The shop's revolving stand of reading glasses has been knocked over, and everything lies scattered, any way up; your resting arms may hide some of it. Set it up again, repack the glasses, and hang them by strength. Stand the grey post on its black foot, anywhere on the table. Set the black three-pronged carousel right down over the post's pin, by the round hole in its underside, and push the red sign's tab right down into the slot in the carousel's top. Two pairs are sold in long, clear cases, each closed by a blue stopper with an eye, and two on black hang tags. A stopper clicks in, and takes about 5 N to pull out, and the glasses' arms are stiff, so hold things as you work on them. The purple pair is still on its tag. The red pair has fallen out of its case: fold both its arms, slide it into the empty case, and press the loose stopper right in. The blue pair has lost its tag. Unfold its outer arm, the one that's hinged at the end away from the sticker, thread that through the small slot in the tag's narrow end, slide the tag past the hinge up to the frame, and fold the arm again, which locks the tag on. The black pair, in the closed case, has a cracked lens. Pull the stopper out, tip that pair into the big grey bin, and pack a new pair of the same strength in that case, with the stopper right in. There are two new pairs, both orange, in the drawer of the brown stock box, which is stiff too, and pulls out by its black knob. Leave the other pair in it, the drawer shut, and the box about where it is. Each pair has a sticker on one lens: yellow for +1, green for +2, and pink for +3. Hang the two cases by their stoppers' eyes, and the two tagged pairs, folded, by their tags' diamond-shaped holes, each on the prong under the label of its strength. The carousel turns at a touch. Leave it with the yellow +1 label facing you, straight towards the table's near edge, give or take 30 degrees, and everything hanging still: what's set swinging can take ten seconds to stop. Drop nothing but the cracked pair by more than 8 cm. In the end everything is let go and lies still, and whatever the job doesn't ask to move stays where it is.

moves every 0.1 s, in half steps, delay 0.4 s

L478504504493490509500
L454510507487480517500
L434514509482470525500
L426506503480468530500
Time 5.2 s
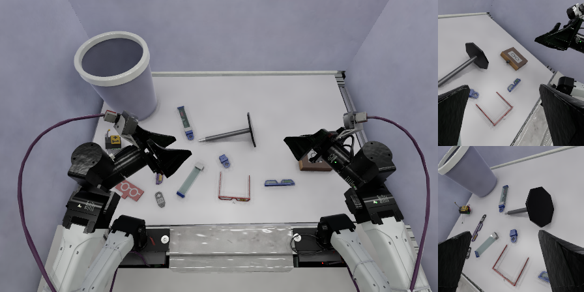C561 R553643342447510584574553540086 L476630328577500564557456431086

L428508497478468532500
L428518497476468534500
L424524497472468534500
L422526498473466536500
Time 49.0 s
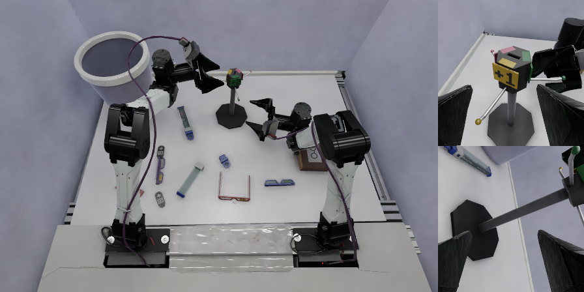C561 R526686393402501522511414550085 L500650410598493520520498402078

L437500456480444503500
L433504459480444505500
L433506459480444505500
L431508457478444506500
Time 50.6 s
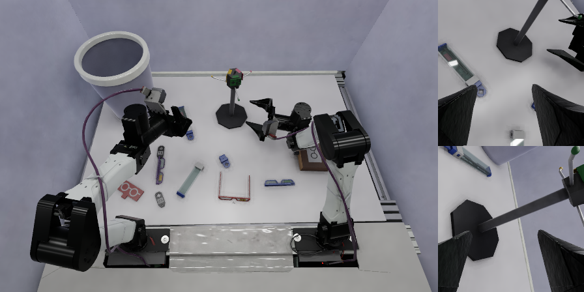C561 R526686393402501522511414550085 L467666372548530583586466462067

L433544435468444502500
L433546431470444504500
L433546429470442504500
L431546429470442504500
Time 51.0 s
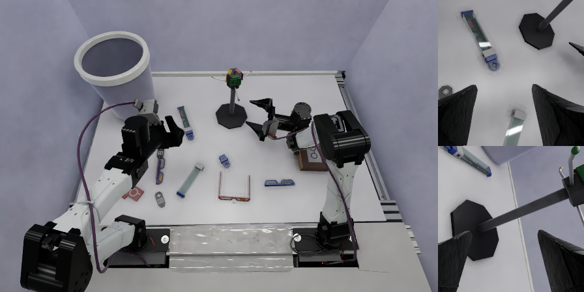C561 R526686393402501522511414550085 L459672362527543586593465488067

L429544429470442504500
L427546427470442504500
L430546425470442506500
L432544423470442506500
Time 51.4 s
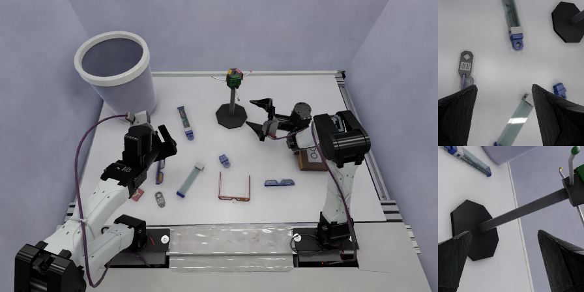C561 R526686393402501522511414550085 L451679352504557582593468518067

L432544423471442508500
L428542421473442508500
L428540421473442508500
L444528442480456507500
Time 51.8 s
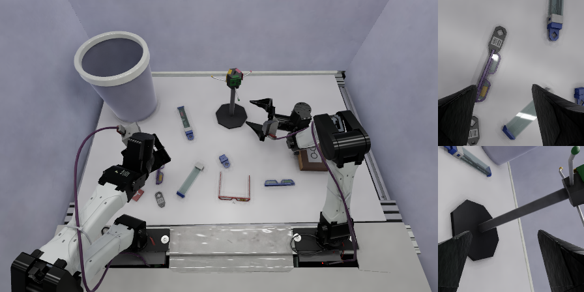C561 R526686393402501522511414550085 L442686342484569570586475544067

L446528444480458507500
L448524448483462509500
L448524448483462509500
L459518459487470509500
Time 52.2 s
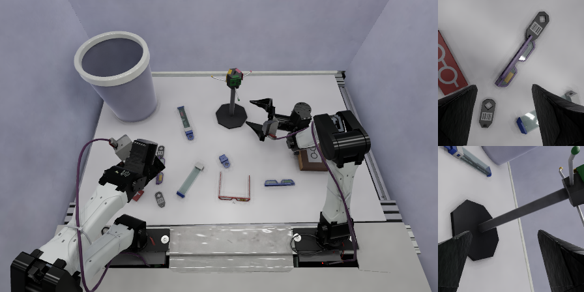C561 R526686393402501522511414550085 L436692334471577557576483562067

L463514465489474509500
L466510468491476509500
L464510469491476509500
L466508468491478511500
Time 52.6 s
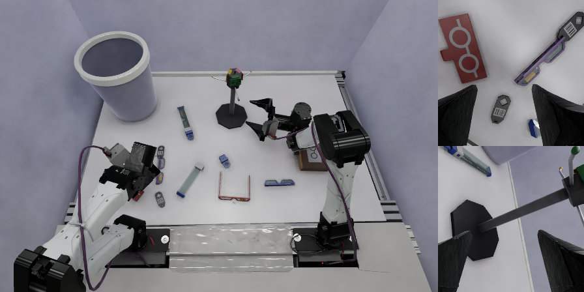C561 R526686393402501522511414550085 L430696327462582543565490575067

L468508470491480511500
L470506472491482511500
L470506472493482511500
L470504474493482511500
